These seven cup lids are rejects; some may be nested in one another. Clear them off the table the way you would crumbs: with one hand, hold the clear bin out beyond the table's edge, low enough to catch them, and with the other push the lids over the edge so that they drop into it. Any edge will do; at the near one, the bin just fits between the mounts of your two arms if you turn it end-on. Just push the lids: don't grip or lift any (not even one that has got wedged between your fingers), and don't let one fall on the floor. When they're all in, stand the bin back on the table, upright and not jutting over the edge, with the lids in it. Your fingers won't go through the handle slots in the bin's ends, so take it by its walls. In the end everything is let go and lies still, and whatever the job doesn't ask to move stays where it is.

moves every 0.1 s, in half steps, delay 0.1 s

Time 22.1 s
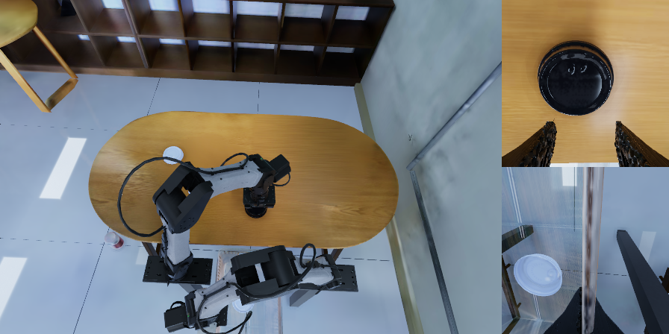C558 R478761270510600500401510504003 L514726351503600502600497499049

L491508518499510511500
L489508512499508511500
L489508512499504509500
L489508512497504509500
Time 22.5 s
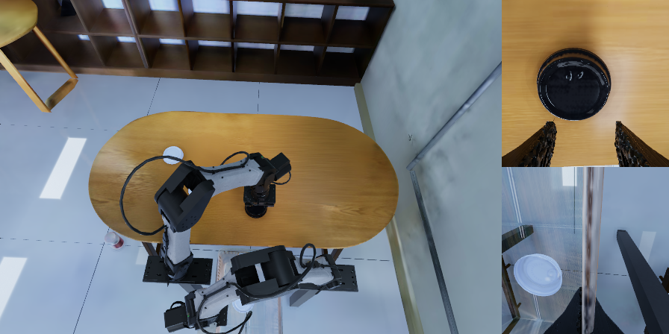C558 R478761270510600500401510504003 L514726353503600503600497495049

L491510511497504509500
L491508509499502509500
L493506504500502506500
L494500502
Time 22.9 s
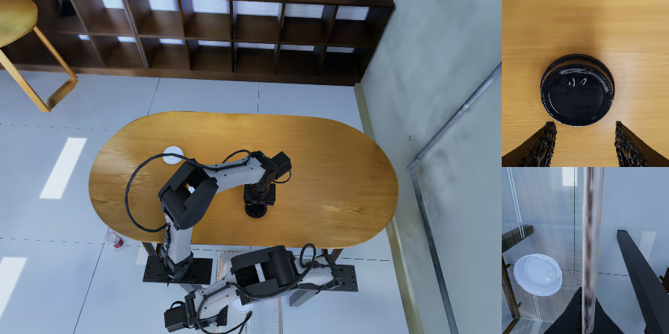C558 R478761270510600500401510504003 L513727354500600502600500494049

L498500501
hold
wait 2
L503500514
L503500528
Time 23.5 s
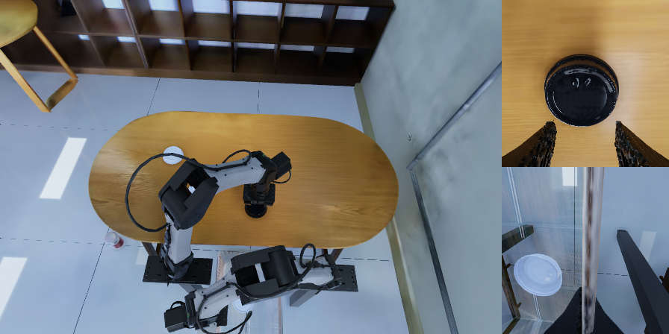C558 R478761270510600500401510504003 L513727354498600502600502493049

L504502556504500499500
L504504575506500498500
L504504556506502500500
L505510559508504499500
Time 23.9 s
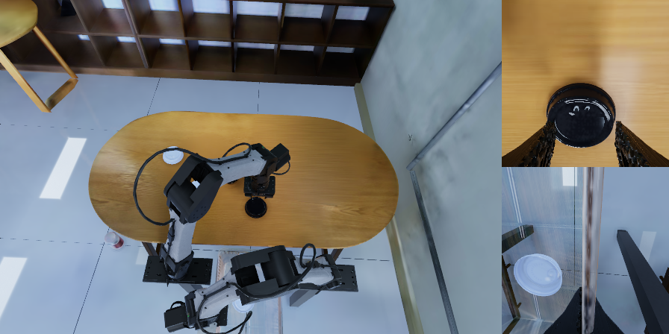C558 R478761270510600500401510504003 L513728363499600503600502496049

L507516565508504499500
L511514558508504497500
L508518556509502497500
L511520547509502497500
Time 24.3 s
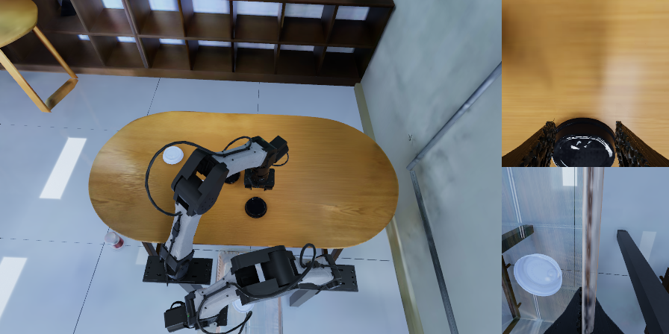C558 R478761270510600500401510504003 L513730371497600505600503495049

L518518536511504494500
L520516527510502492500
L519506506509504491500
L519500494508504491500
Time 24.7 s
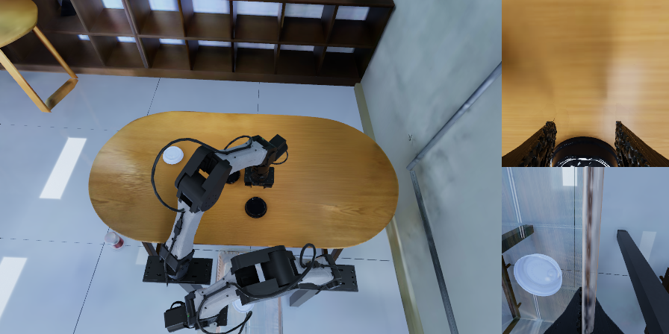C558 R478761270510600500401510504003 L513733375497600507600503494049

L517500469506504492500
L518494454503504491500
L520490434503504489500
L524480427504502486500
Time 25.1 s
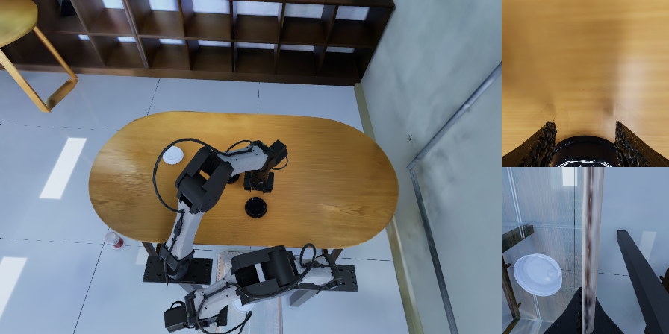C558 R478761270510600500401510504003 L513736370495600505599505491049

L520480422503498484500
L518486416501496485500
L515492413497494484500
L515492411497494484500
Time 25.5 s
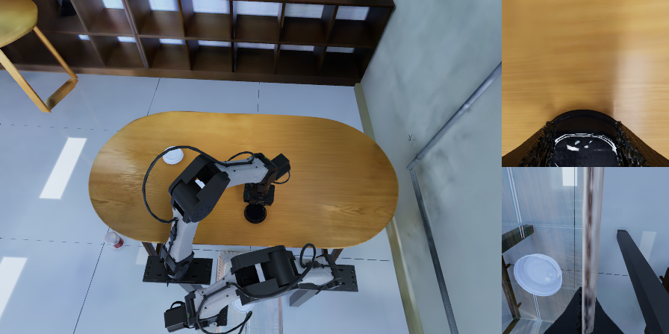C558 R478761270510600500401510504003 L512736357495600504599506488049

L514492409497492484500
L516490408497492484500
L517490406497492484500
L515492406495492485500
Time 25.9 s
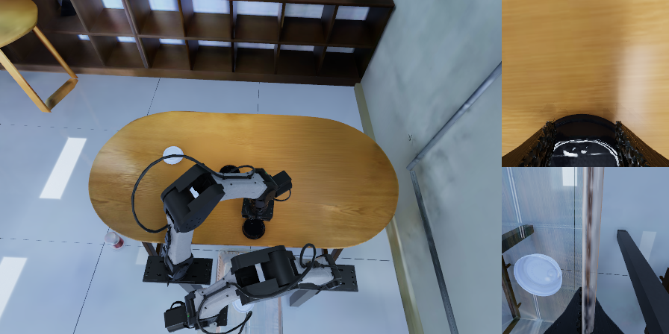C558 R478761270510600500401510504003 L511736343494600502599506487049

L513494405495492485500
L509494406495490485500
L509476421497490484500
L510458435497490484500
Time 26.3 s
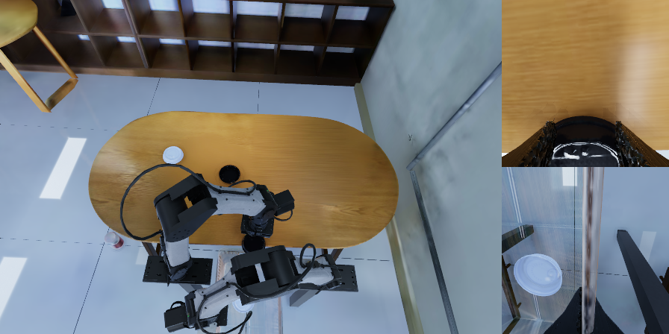C558 R478761270510600500401510504003 L511737330494600501599506486049

L504440480497486486500
L487434511496484493500
L476448542495482497500
L470464563497482499500
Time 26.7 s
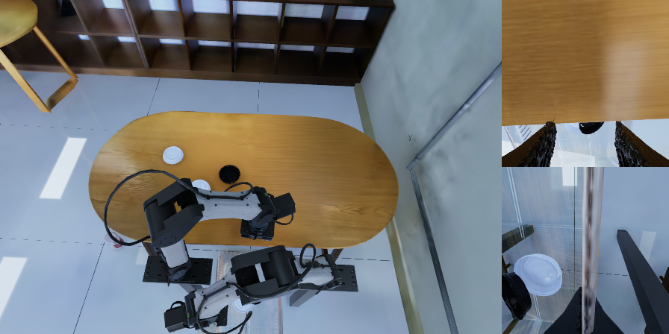C558 R478761270510600500401510504003 L511730328498600502600502491049

L475480540497490499500
L475488538497492499500
L474492549497494499500
L482492542
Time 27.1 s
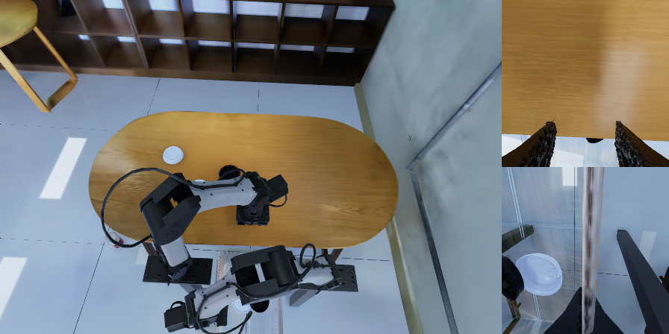C558 R478761270510600500401510504003 L507727338497600501600503501049

L481496551499494498500
L481500551500496500500
L477500563502494499500
L472498575502492499500
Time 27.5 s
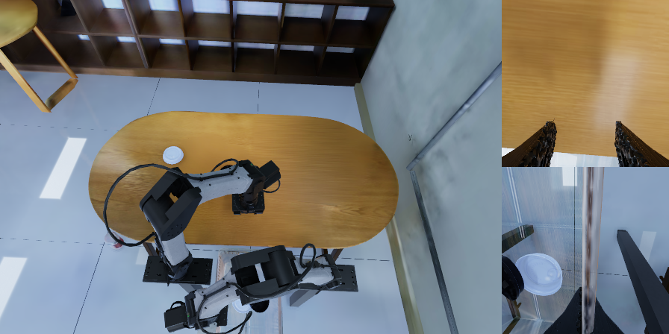C558 R478761270510600500401510504003 L503727347497600501600503507049

L475496576504494499500
L477496577504494499500
L475498576504494501500
L475498576504494501500
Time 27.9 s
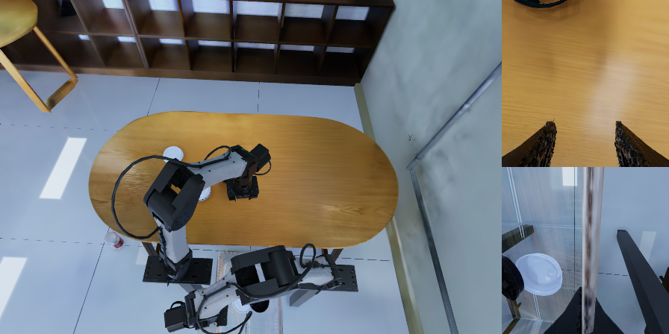C558 R478761270510600500401510504003 L498727361498600502599502514049

L472500575504494501500
L473498572504494501500
L482498548
L485498543502498499500
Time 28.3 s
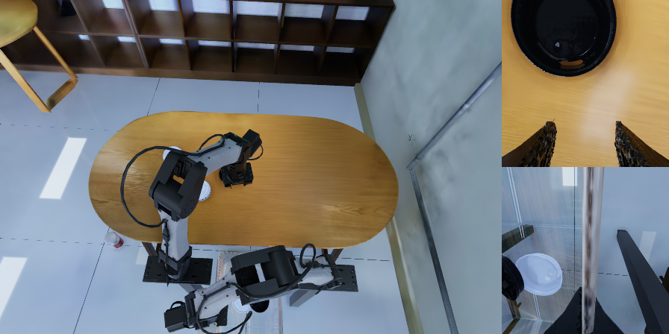C558 R478761270510600500401510504003 L494727374497600504598502520049

L487500536502498499500
L486500540
L488500534502496499500
L494500525
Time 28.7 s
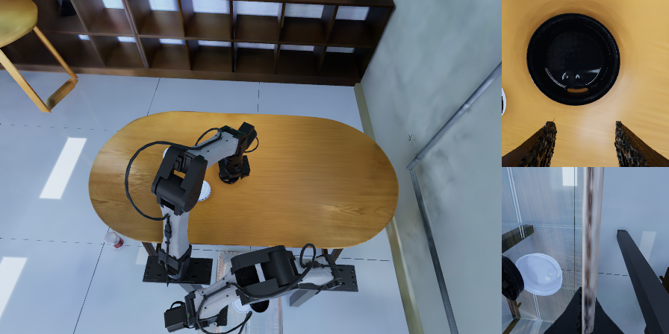C558 R478761270510600500401510504003 L491727380497600505597502522049

L496500520
L496500518500498500500
L494500519
L493500517
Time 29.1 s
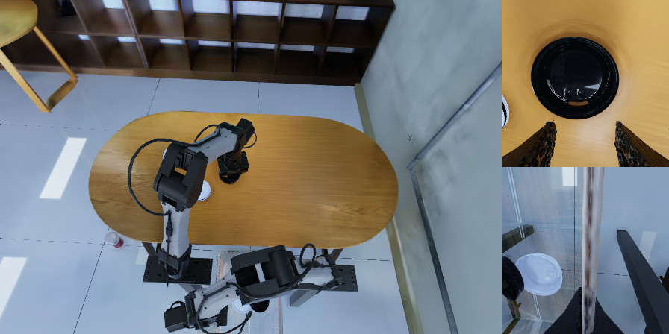C558 R478761270510600500401510504003 L490727384497600506597501524049

L495500516502498499500
L495500516
L497500511
L499500509
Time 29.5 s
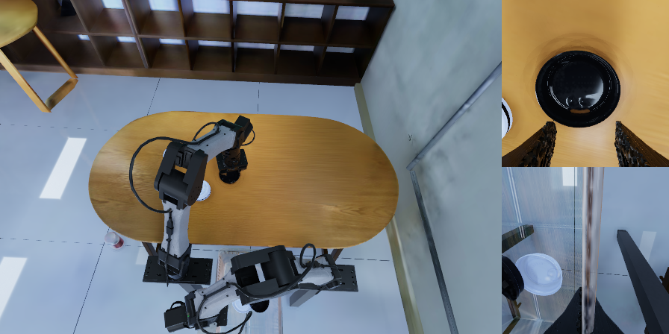C558 R478761270510600500401510504003 L489727386497600506597501525049

L501500504
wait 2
L497500516503500501500
L491500530
L481504557507498502500
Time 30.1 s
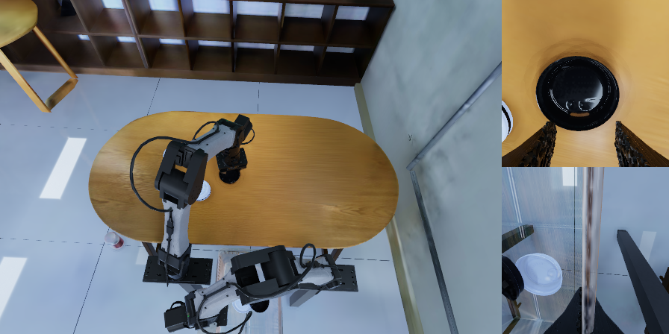C558 R478761270510600500401510504003 L489727388497600507597501525049

L473506572509498501500
L478506560507500502500
L479510564509500503500
L481514570511502503500
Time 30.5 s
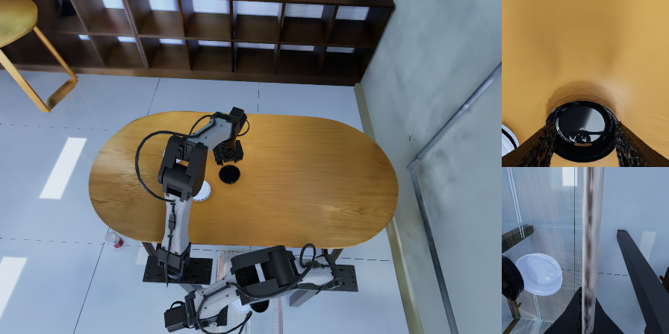C558 R478761270510600500401510504003 L485728398496599509596502527049

L485514562511502503500
L485518558511500503500
L491520554513500500500
L500516544514502497500
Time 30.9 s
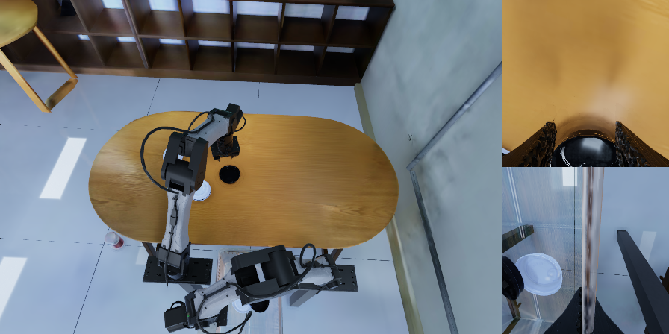C558 R478761270510600500401510504003 L481731405493599510596504527049

L504512532514502497500
L513502515511502496500
L519500500509502497500
L527498478505504496500
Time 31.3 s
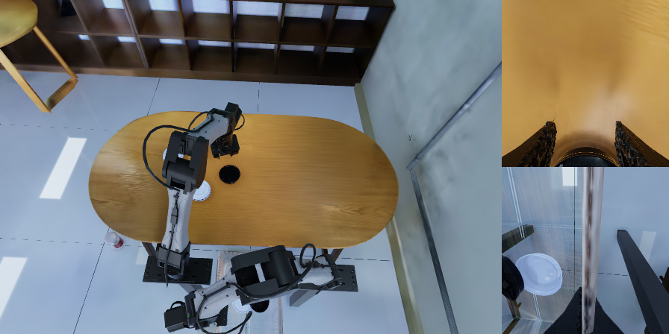C558 R478761270510600500401510504003 L481732408494599513596503527049

L531494460504504494500
L540488444504502492500
L545478439505500490500
L544472437506498487500
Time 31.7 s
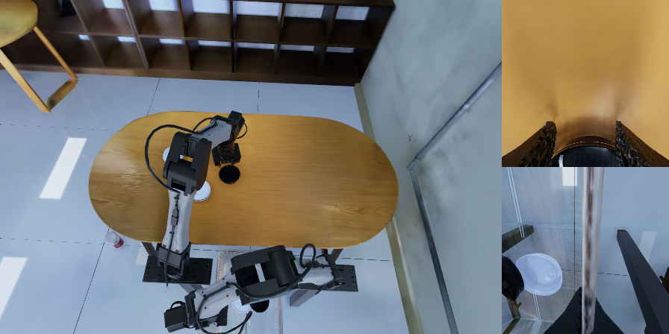C558 R478761270510600500401510504003 L483737399492599507597506524049

L542476431506496485500
L542480425503494484500
L544482422501494483500
L549482425503494482500
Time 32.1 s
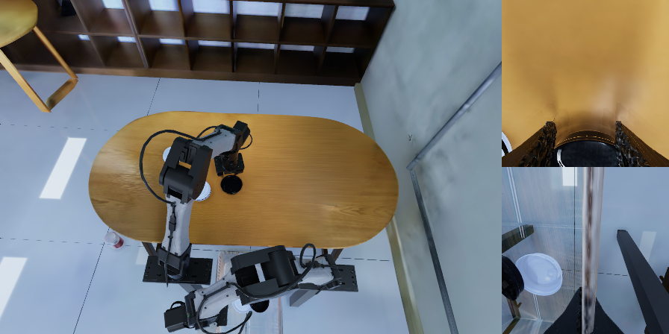C558 R478761270510600500401510504003 L486736387492600505597507522049

L549484425503494482500
L548486423503494482500
L547486421503494482500
L547488419501494483500
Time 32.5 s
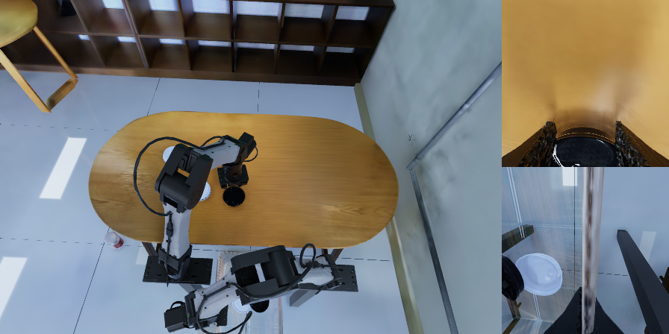C558 R478761270510600500401510504003 L490736374493600502597506521049

L546488417501494483500
L544490416501492485500
L543492414501492485500
L543492414501492485500
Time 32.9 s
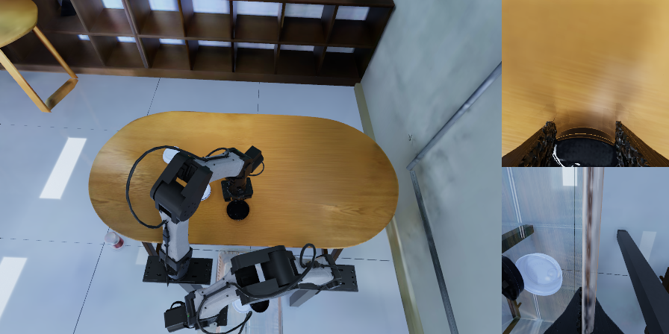C558 R478761270510600500401510504003 L494737361494600499598506520049

L541492415501492485500
L538494411501490485500
L537494410501490485500
L535494408500490487500
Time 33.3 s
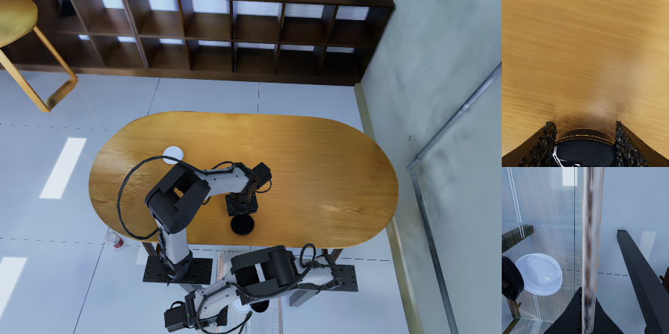C558 R478761270510600500401510504003 L498737347494600499598506519049

L532494407500490487500
L530494408498488488500
L528496408498488488500
L527486417498486488500
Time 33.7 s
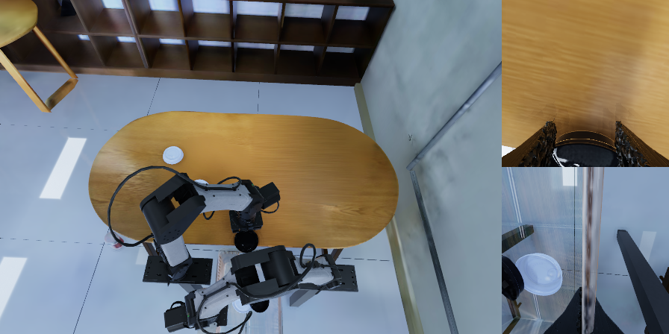C558 R478761270510600500401510504003 L502737333494600500598506517049

L523478423498486488500
L506452462496482489500
L485432492496480493500
L458440527494478496500
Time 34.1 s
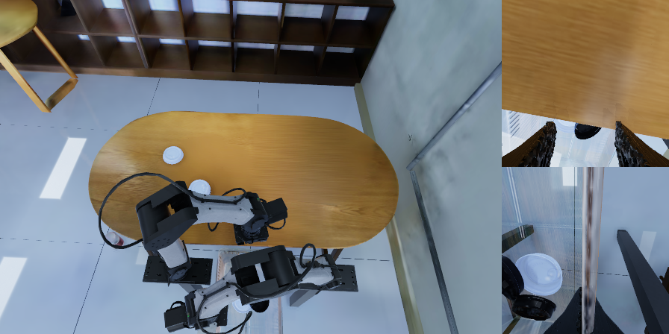C558 R478761270510600500401510504003 L506733325498600501598502519049

L448456545495476497500
L454478526493486498500
L453488524494490500500
L453490530495492497500
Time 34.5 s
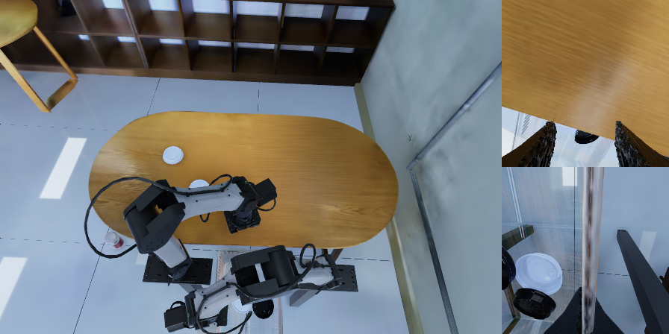C558 R478761270510600500401510504003 L499728333497600500594503533049

L462490525494494496500
L459490528496494495500
L457490529498496494500
L450490540498492494500
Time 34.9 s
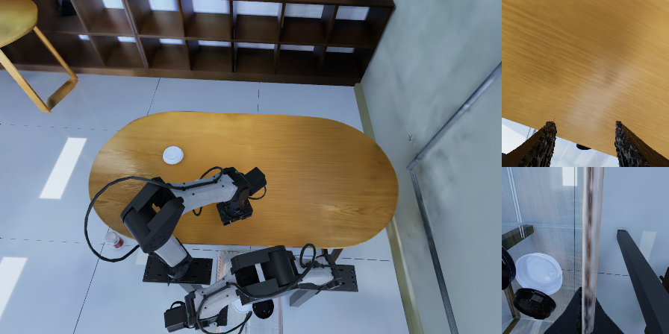C558 R478761270510600500401510504003 L492728340496600498592504539049

L444490546498490494500
L448490545500494494500
L451490548500494494500
L453492549500496494500
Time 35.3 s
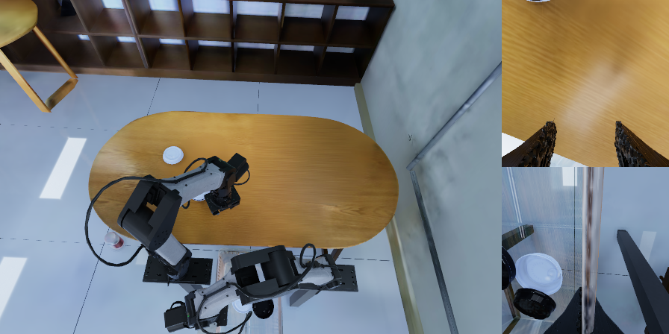C558 R478761270510600500401510504003 L482728350497600498588504547049

L454494553498494494500
L454498551498494494500
L454498551498494494500
L473498532
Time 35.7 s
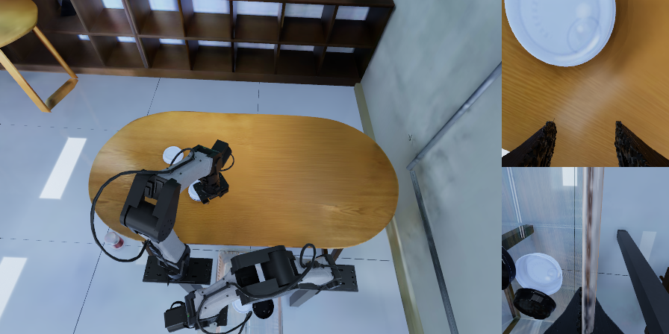C558 R478761270510600500401510504003 L472727360497600498584503554049

L480498528500500494500
L483498525501500496500
L480498530501498496500
L485498524501496496500
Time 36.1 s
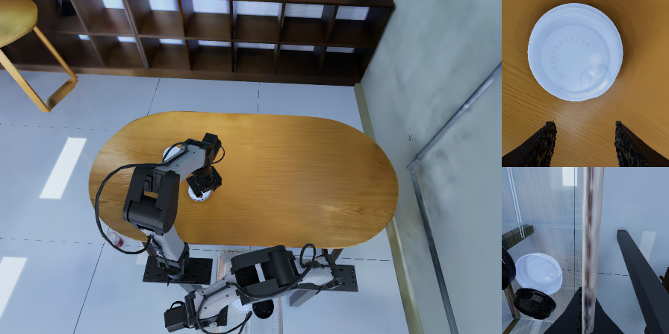C558 R478761270510600500401510504003 L467727365497600498583503556049

L489498518
L492498515501498496500
L492498515
L494498513
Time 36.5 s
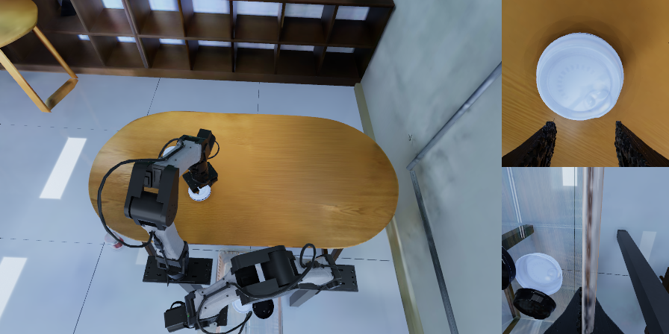C558 R478761270510600500401510504003 L464727369498600498582503558049

L495498510501498496500
L496498512
L494498513
L499498509
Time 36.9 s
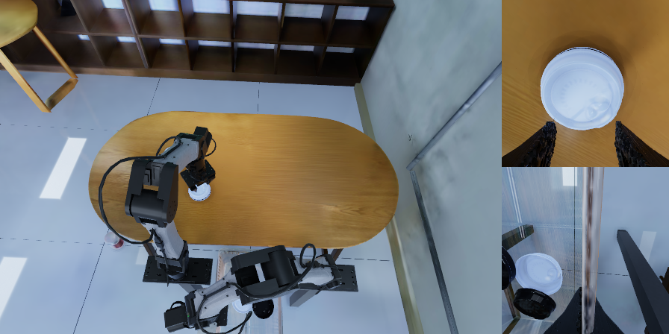C558 R478761270510600500401510504003 L462728371498600498581503559049

L503498503
L506498498
L506498498
L506498498
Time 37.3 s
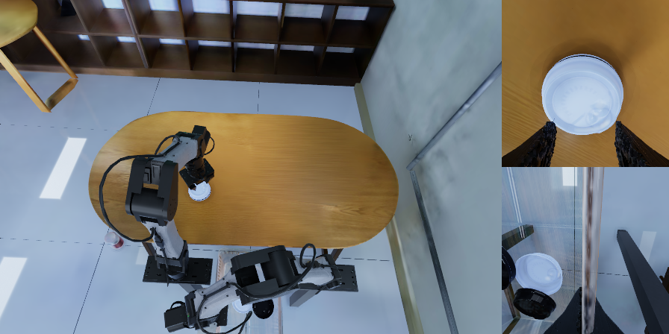C558 R478761270510600500401510504003 L461728372498600498581503559049

L506498498
L506498498
L506498498
L504498499
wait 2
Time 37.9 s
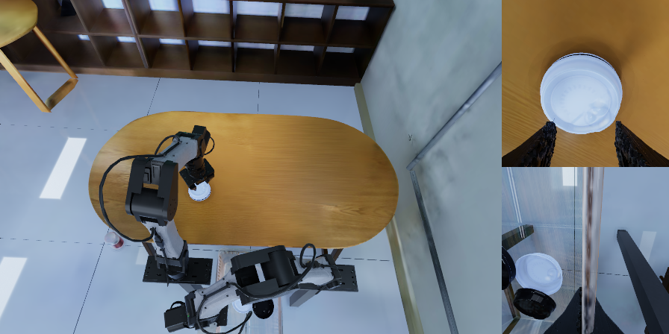C558 R478761270510600500401510504003 L461728372499600498581502559049

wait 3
L491498511
L482498523
L465500546503498501500
L453506562503500503500
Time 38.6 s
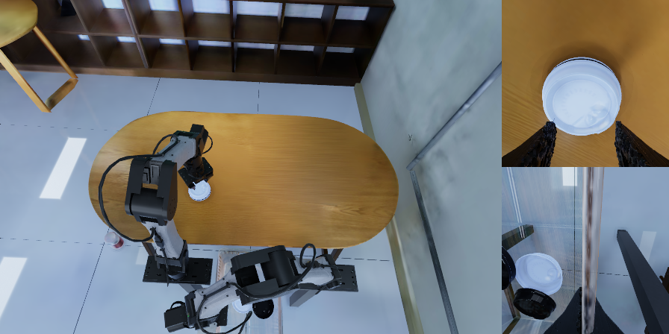C558 R478761270510600500401510504003 L460727374499600499580501560049

L461512549
L460520551499504504500
L458526558502504506500
L463526552504502505500
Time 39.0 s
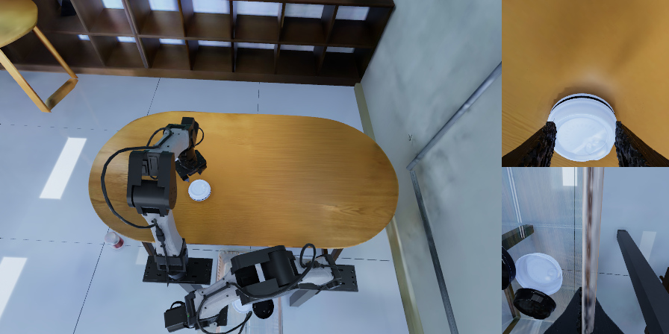C558 R478761270510600500401510504003 L453727382500600500579500561049

L466530545504502505500
L471530546506504506500
L481528544508504506500
L489526535508504506500
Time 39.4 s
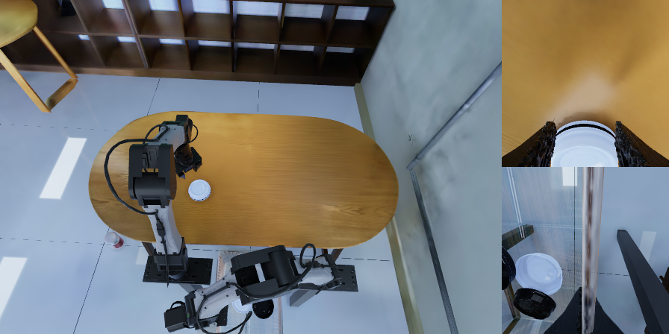C558 R478761270510600500401510504003 L449731387499600499579501561049

L500518519508504506500
L509514509510504505500
L525512492508504504500
L537510477507504502500
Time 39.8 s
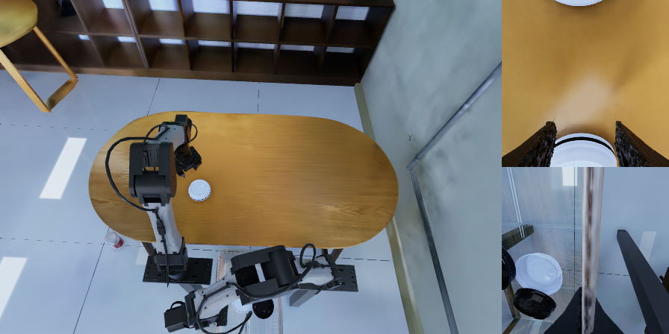C558 R478761270510600500401510504003 L449733388499600501580500560049

L547502465507504502500
L552496461511500501500
L554498453508498499500
L554504448506496498500
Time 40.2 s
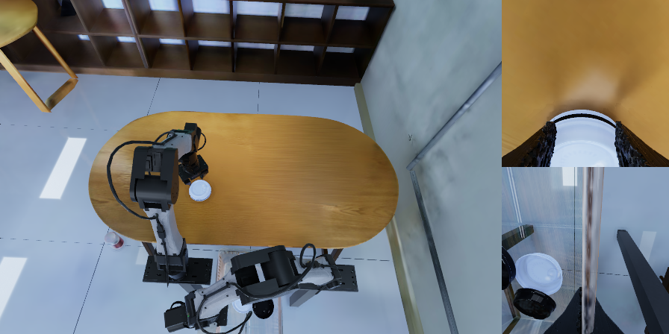C558 R478761270510600500401510504003 L456734380499600499583501556049

L553506444506494498500
L554508442505492496500
L556506439505492496500
L558502441508492497500
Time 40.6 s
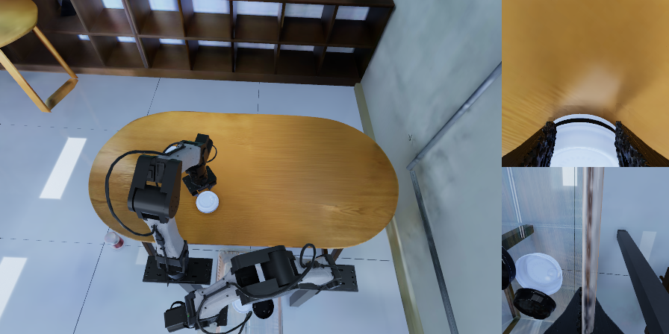C558 R478761270510600500401510504003 L464736368499600497583502555049

L558502439506492498500
L556502435506492498500
L537502458506490498500
L536504456504490499500
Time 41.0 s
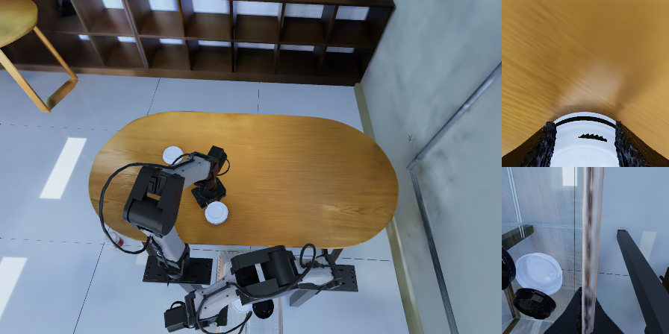C558 R478761270510600500401510504003 L472736357499600497584502554049

L540504451504492499500
L548506435504494499500
L551504430504494499500
L549502433504492499500
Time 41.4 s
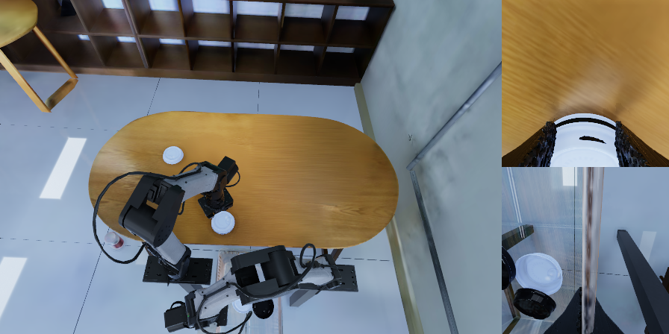C558 R478761270510600500401510504003 L479736348499600496585503553049

L547504434504490499500
L547506432502490499500
L545506432502490499500
L545506432502488499500
